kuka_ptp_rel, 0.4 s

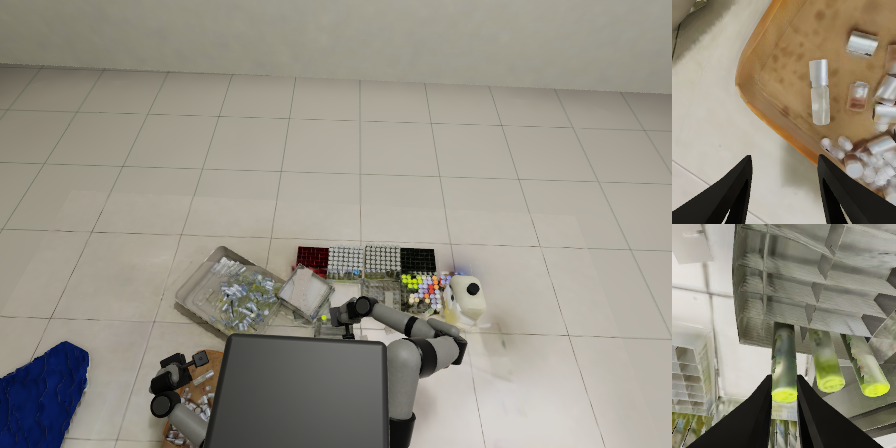R joints -33 37 -68 -102 -85 -33 -55, 366 -40 95, 25 6 -97, -21 98 0, 16. L joints 46 8 72 -124 -34 -29 -89, 141 485 123, 29 0 -96, -84 -49 -26, 45. Camera -159 -18 1471, 57 2 -82, 5 -100 2

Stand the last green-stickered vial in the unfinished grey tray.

R: PTP_REL {A1 0.82, A2 -0.85, A3 0.03, A4 1.67, A5 -1.49, A6 0.15, A7 1.11}
R: GRIP(9.6)
L: GRIP(44.3)
